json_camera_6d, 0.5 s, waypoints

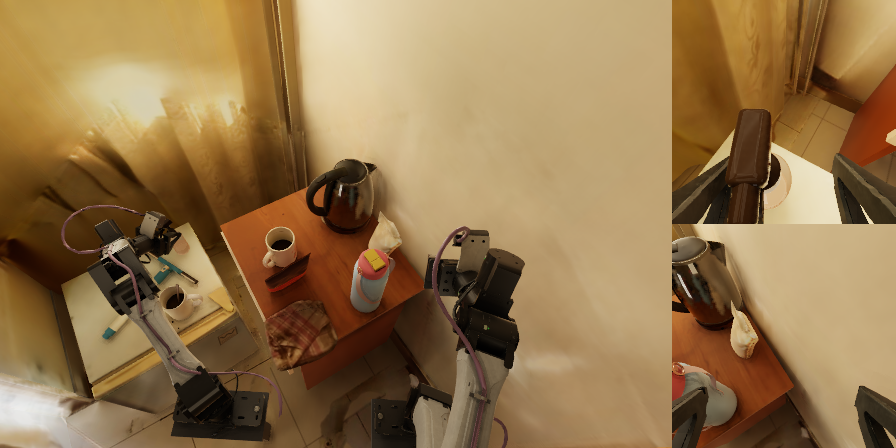R 246 76 777, 0 -38 92, 100 4 2, 90. L -543 26 1218, 41 -34 84, 88 38 -28, 59. Camera 1000, 2 -54 -84
{"right": {"position": [0.246, 0.076, 0.777], "rotation": [0.047, -0.923, -0.382, 0.999, 0.043, 0.019], "gripper": 0.090}, "left": {"position": [-0.543, 0.026, 1.218], "rotation": [0.221, -0.861, -0.458, 0.883, 0.376, -0.281], "gripper": 0.059}}

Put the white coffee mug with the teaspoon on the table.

{"right": {"position": [0.245, 0.076, 0.777], "rotation": [0.046, -0.923, -0.383, 0.999, 0.042, 0.019], "gripper": 0.090}, "left": {"position": [-0.566, 0.058, 1.115], "rotation": [0.327, -0.894, -0.307, 0.888, 0.402, -0.224], "gripper": 0.060}}
